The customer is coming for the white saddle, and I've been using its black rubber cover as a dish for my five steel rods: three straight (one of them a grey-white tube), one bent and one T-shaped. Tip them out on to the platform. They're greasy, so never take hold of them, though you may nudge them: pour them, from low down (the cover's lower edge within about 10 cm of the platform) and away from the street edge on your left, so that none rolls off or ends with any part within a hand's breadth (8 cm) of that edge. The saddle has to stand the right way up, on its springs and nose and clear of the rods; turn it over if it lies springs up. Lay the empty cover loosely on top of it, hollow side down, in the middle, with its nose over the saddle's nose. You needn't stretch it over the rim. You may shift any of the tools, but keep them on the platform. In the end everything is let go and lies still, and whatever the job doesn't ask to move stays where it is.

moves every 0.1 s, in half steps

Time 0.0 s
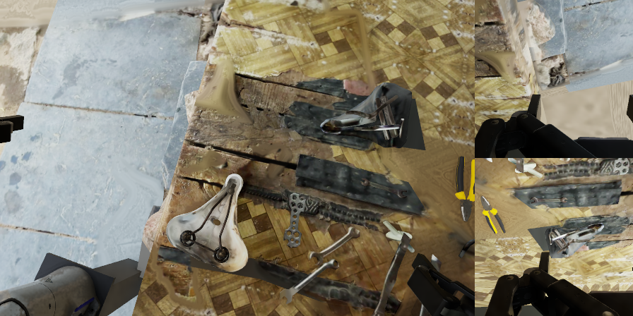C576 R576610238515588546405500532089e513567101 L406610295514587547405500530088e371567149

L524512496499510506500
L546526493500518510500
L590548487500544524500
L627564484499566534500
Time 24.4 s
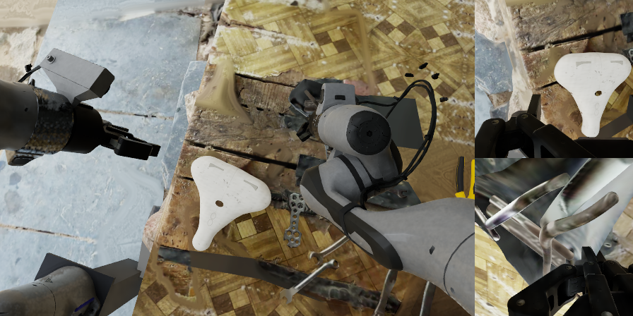C576 R552689324498591542425526440004e563563209 L456636292545589511581465453088e333563214

R501524497524500500496
R497522492523500501496
R492518488518500502496
R489514488515500504496
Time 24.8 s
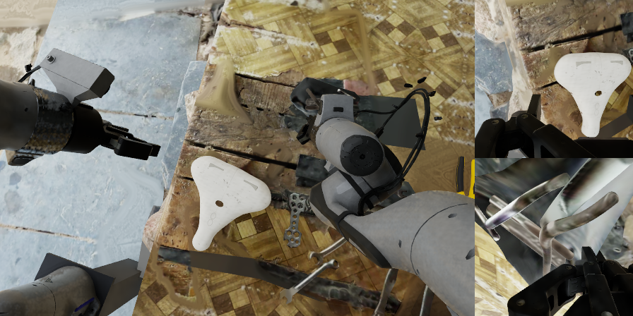C576 R553692326499586552425534443004e554565214 L456636292545589511581465453088e333563214

R489512488512500504496
R491514487511500505496
R496518483508500504496
R500528483506500505496
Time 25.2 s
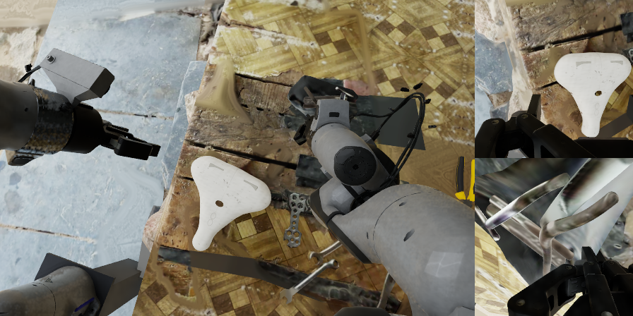C576 R552693326499583556426537444004e545566218 L456636292545589511581465453088e333563214

R502536482503502505496
R505532482502500506522
R505526482501500504522
R510518483494502499520
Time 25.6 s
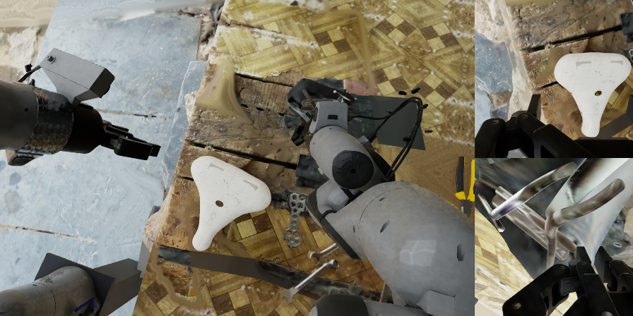C576 R551693327498581559425537446020e541567220 L456636292545589511581465453088e333563214

R515528475484506491511
R514536471472512483500
R510538469461518478500
R512534468456520474500
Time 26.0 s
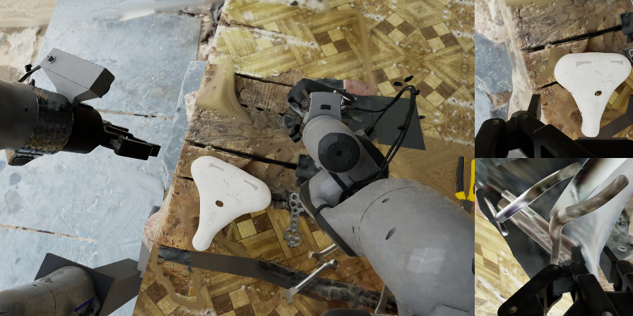C576 R551694328509586550425539446026e542565218 L456636292545589511581465453088e333563214

R518532466452522472500
R520534465455522473500
R518538466457520476500
R517542469463516482500
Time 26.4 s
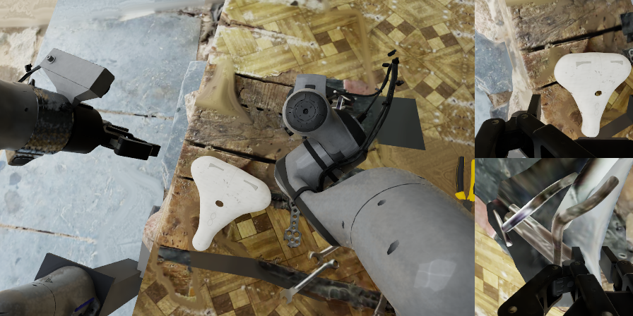C576 R552692327524591533425539447026e541563216 L456636292545589511581465453088e333563214

R518546473468512485500
R517550476476508490500
R514554478484506494500
R514556478488504496500
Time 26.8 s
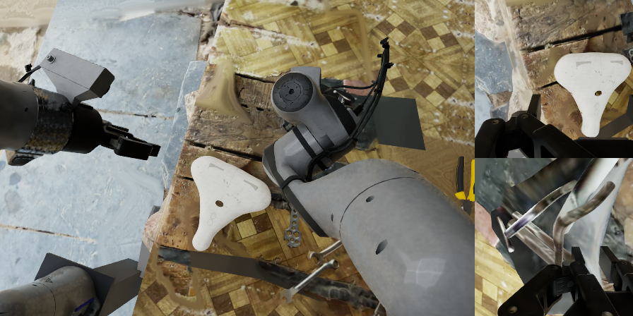C576 R552691327531592523425539446026e540564217 L456636292545589511581465453088e333563214

R514556478490502500500
R514554478490502500500
R514552478490502500500
R514546481493502500500
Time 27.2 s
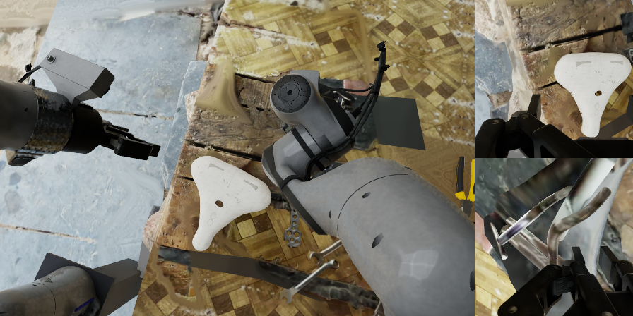C576 R553694325532593521425538446026e540565218 L456636292545589511581465453088e333563214

R512532489
R509514496
hold
R499492503
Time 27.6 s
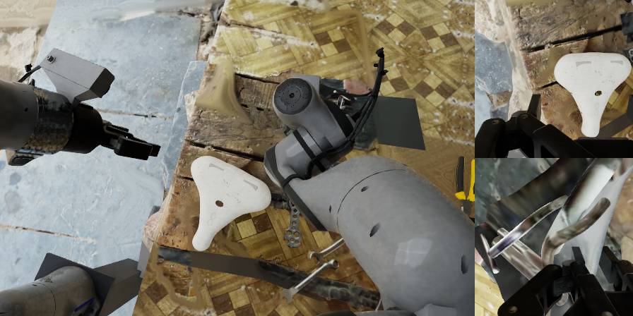C576 R555699324532593518424536446026e541567220 L456636292545589511581465453088e333563214

R497492502
R497494499
R496494498
R496494498
R498494497
R498496497
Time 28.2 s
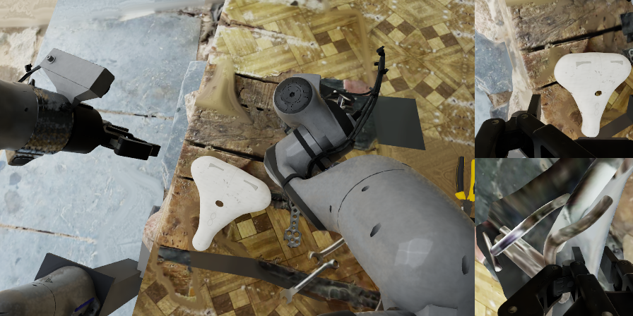C576 R555699324532593519424537446026e541567220 L456636292545589511581465453088e333563214

R498496497
R497498495
R497498495
R498500494
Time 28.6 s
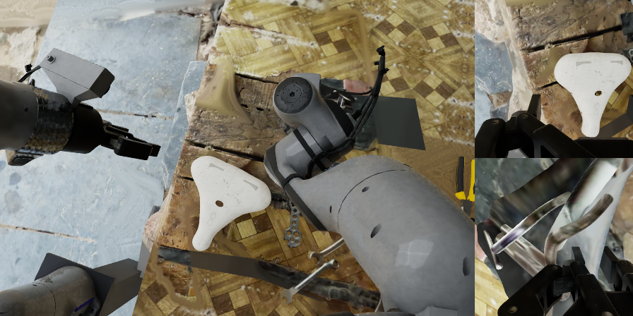C576 R554698324531593519424537446026e540567220 L456636292545589511581465453088e333563214

R498500494
R499500496
hold
hold
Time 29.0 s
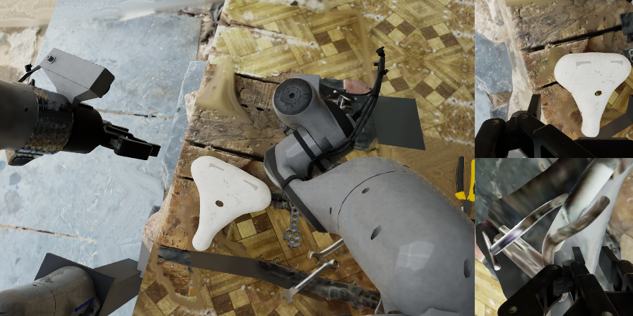C576 R554698324531593519424536446026e540567219 L456636292545589511581465453088e333563214

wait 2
R497500507
R496500512
R494500516498502501500
R494500519
R495502518
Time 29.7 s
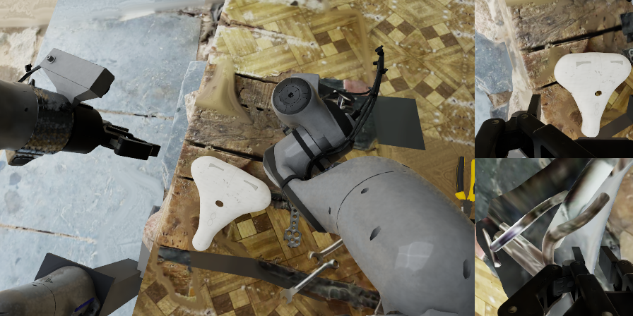C576 R553698324531593519425537445026e540567219 L456636292545589511581465453088e333563214

R496504515
R498506511
R498506511
R500508510496502501474
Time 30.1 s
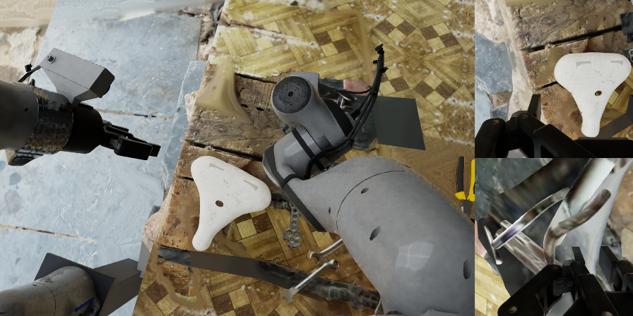C576 R553697325531593520425537446025e540567219 L456636292545589511581465453088e333563214

R498508508496502501473
R498510508497502499477
R500508507498502501487
R506504508500500500495
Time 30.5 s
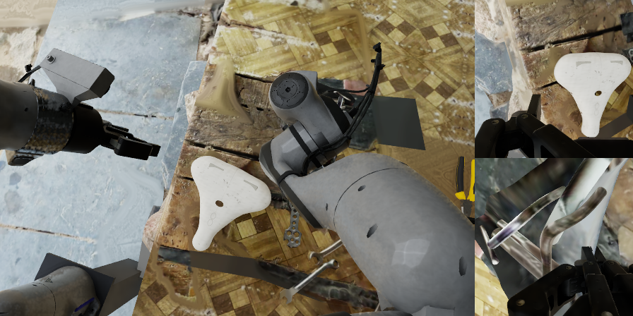C576 R552698325531593518424536446005e540567220 L456636292545589511581465453088e333563214

R506504508500500500495
R506506508502500499495
R506506508
R506506508
R506506508
R506506508
R505494507502498503495
R505480507503496508495
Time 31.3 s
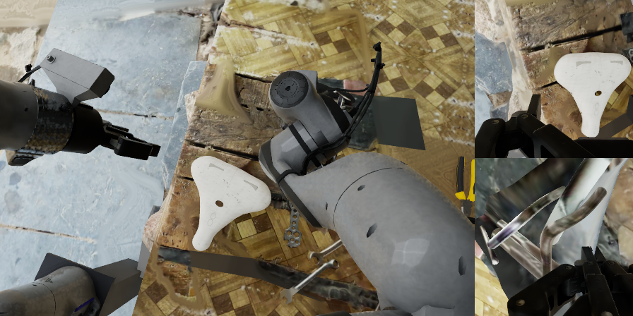C576 R552697325531594517424535446005e540567220 L456636292545589511581465453088e333563214

R502468506504490517495
R501454504505486525495
R499444503509484528495
R497438502511482527495
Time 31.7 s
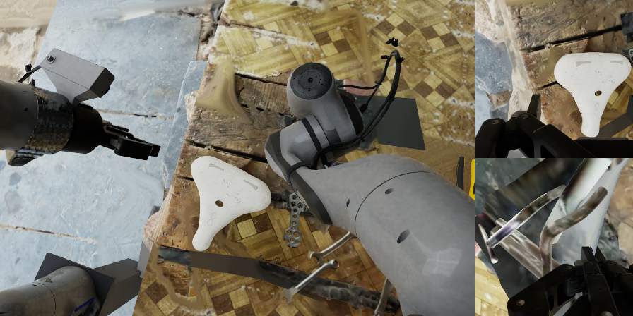C576 R553695326520597517422526443005e545566219 L456636292545589511581465453088e333563214

R494448499511486517495
R492456496510490510495
R488460493509492503495
R488462493509494503495
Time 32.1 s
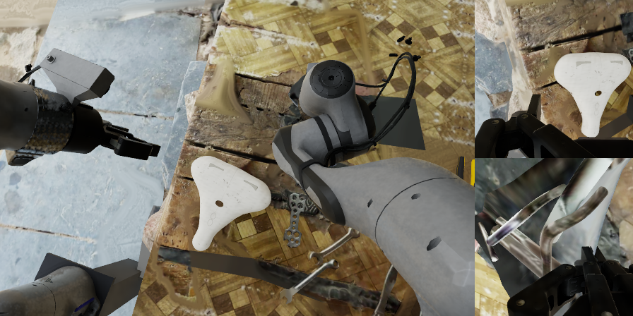C576 R554693326514597518423522441005e548566217 L456636292545589511581465453088e333563214

R487464495510494500495
R487464495510494500495
R492464491507496500495
R502466489
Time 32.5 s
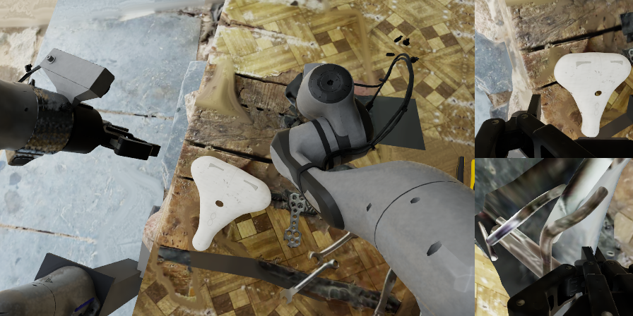C576 R551692327512597521424523439005e548564216 L456636292545589511581465453088e333563214

R510472490
R511482495
R506494498
R501504502
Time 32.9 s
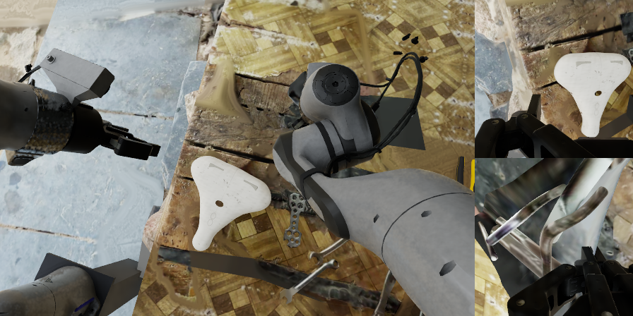C576 R552688325513597522424524440005e548561213 L456636292545589511581465453088e333563214

R498508504
R497508507
R498506508
R498506508
R498506508
R498506508
